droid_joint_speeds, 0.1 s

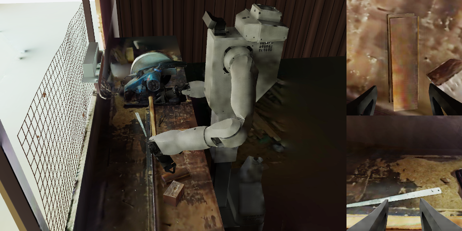R joints 31 -5 -1 125 -5 -26 -2, 445 -236 175, 93 0 -38, 0 -100 0, 37. L joints 58 70 -90 -99 -12 -44 72, 398 371 110, -37 -12 -92, -33 95 1, 62. Camera 515 1646 1337, -9 -82 -56, -99 10 0

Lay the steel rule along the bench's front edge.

[0.00, 0.00, 0.00, 0.00, 0.00, 0.00, 0.00, 0.58, 0.06, 0.02, -0.01, -0.03, 0.06, 0.00, 0.04, 0.29]
